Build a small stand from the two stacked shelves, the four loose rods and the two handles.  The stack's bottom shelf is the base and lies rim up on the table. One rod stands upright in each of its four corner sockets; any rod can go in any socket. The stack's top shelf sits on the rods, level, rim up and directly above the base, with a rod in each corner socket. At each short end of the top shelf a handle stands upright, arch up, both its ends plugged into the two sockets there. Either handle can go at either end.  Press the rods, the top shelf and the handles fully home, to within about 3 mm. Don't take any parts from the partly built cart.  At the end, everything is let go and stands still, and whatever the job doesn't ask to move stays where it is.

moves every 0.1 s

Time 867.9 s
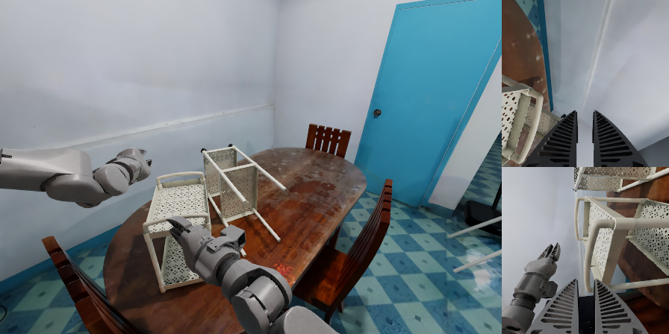C526 R445600360429517569509599485028e577607260 L402577425482522596460409513027e390502286 E500527

R515493484494500505500
R512495485493498504500
R511496485494497504500
R508497489496497502500e509499491
R505498492497498501500e505500493
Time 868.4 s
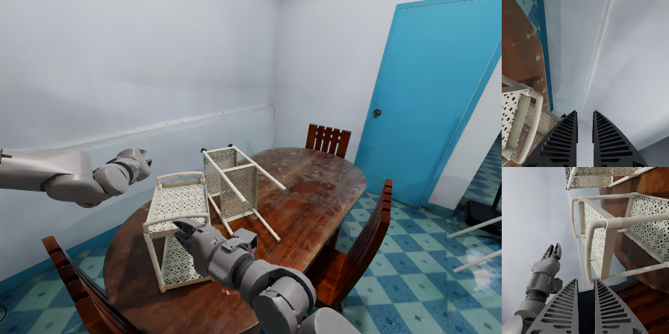C526 R451597353426519565503597476028e583607255 L402577425482522596460409513027e390502286 E500527

R501500494
R500499497
hold
hold
hold
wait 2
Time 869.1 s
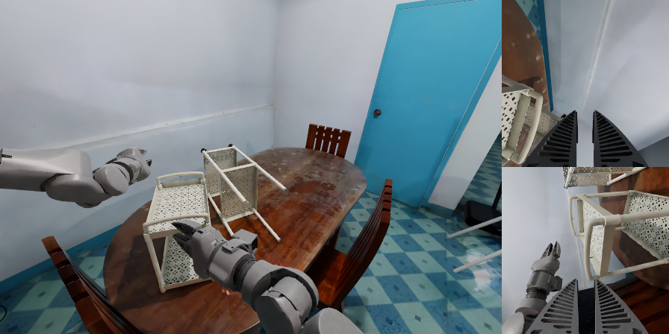C526 R451597352425519564503597475028e584607255 L402577425482522596460409513027e390502286 E500527

hold
hold
hold
hold
hold
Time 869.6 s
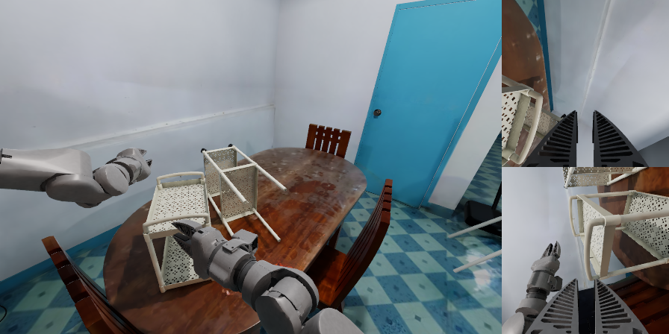C526 R451597352426519564503597475028e584607255 L402577425482522596460409513027e390502286 E500527

hold
hold
hold
hold
hold
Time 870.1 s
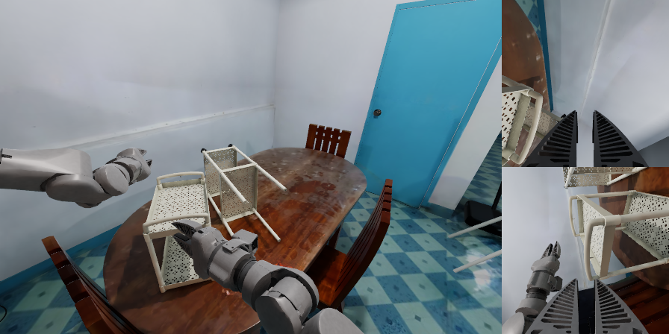C526 R451597352426519564503597475028e584607255 L402577425482522596460409513027e390502286 E500527

done
